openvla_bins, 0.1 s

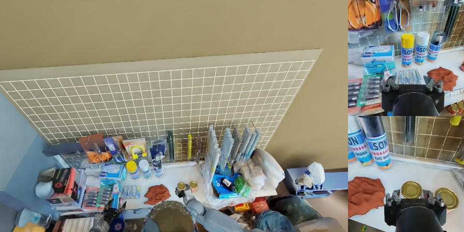R 49 494 1255, -22 -6 97, 94 -27 20, 66. L -328 511 1077, 16 -21 96, 98 13 -13, 80. Camera 1283, -3 -70 -71

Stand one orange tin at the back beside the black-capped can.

127 128 128 128 128 128 161 128 128 128 128 128 128 196
